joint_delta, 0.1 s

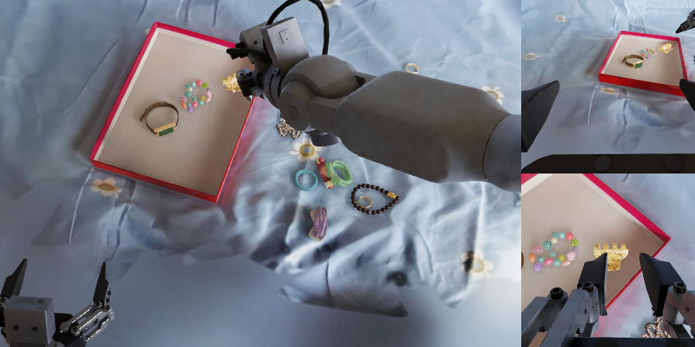R joints 16 70 -82 60 107 -13 19, 751 -51 93, 67 23 -71, 34 -94 1, 29. L joints 100 -72 -31 -129 -12 12 -1, 418 213 191, 95 -15 -26, -16 -99 -1, 98. Camera 101 6 997, 45 -5 -89, -12 -99 0

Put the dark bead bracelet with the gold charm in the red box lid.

R525450501584504500525495
